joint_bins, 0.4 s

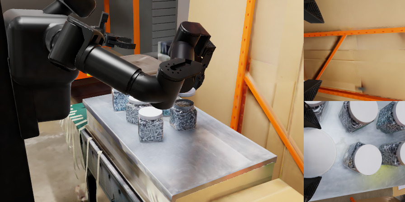R joints -63 -48 53 -112 -5 56 83, 464 -131 319, 0 43 -91, 100 0 0, 90. L joints -4 7 29 -148 -9 68 -53, 484 332 418, 94 -25 -23, -26 -96 -2, 103. Camera -245 -1157 813, 44 81 -39, 88 -48 0

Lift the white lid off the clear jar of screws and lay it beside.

138 109 120 137 122 100 129 179 128 128 128 128 128 128 128 255
